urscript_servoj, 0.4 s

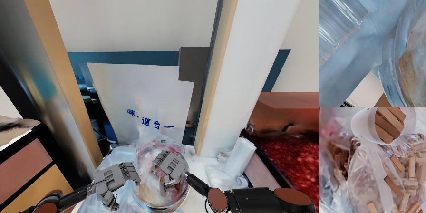R joints 146 -85 -13 79 -46 -40 -81, 480 -34 190, 10 -14 -99, -97 -22 -7, 110, tips -101 -43 147, -143 -173 141, -115 -191 138, -85 -206 137. L joints -98 -49 -48 113 -71 -10 -137, 400 198 188, 3 8 -100, 93 -38 0, 100, tips -103 48 144, -133 168 143, -102 181 142, -73 195 139. Torso joints 470. Base. Camera 116 -1 834, 90 1 -44, 0 -100 -1
servoj([2.5414, -1.4793, -0.2310, 1.3775, -0.8002, -0.6955, -1.4146]) # right
rq_move(58) # right
set_thumb([-0.101, -0.043, 0.147]) # right
set_index([-0.143, -0.173, 0.141]) # right
set_middle([-0.115, -0.191, 0.138]) # right
set_ring([-0.085, -0.206, 0.137]) # right
servoj([-1.7087, -0.8527, -0.8333, 1.9778, -1.2380, -0.1689, -2.3974]) # left
rq_move(78) # left
set_thumb([-0.103, 0.048, 0.144]) # left
set_index([-0.133, 0.168, 0.143]) # left
set_middle([-0.102, 0.181, 0.142]) # left
set_ring([-0.073, 0.195, 0.139]) # left
set_torso([0.470])
set_base([0.000, 0.000, 0.0000])

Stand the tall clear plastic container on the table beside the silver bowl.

servoj([2.5117, -1.4719, -0.2390, 1.3151, -0.9016, -0.6666, -1.3176]) # right
rq_move(75) # right
set_thumb([-0.101, -0.045, 0.146]) # right
set_index([-0.137, -0.165, 0.143]) # right
set_middle([-0.111, -0.185, 0.140]) # right
set_ring([-0.081, -0.199, 0.138]) # right
rq_move(79) # left
set_ring([-0.073, 0.196, 0.139]) # left
set_base([0.000, 0.000, -0.0001])
